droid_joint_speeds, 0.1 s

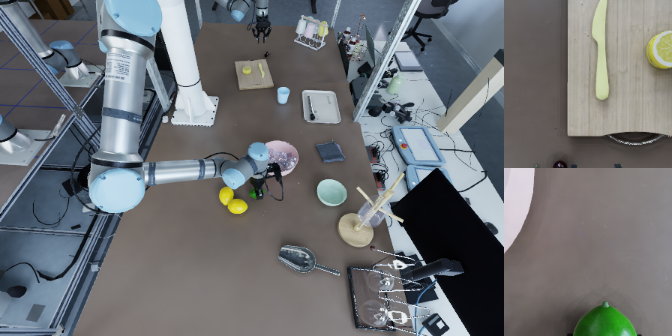R joints 51 -97 98 -58 123 33, 409 -584 30, 0 0 -100, 27 -96 0, 56. L joints -57 -75 -118 -107 -127 35, 374 579 161, 0 0 -100, -98 -20 0, 37. Camera 421 -1127 1002, -4 57 -82, 100 7 0

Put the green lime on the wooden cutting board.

[0.07, -0.03, 0.13, -0.13, 0.04, -0.07, 0.81, -0.01, 0.00, 0.00, 0.00, 0.00, 0.00, 0.59]
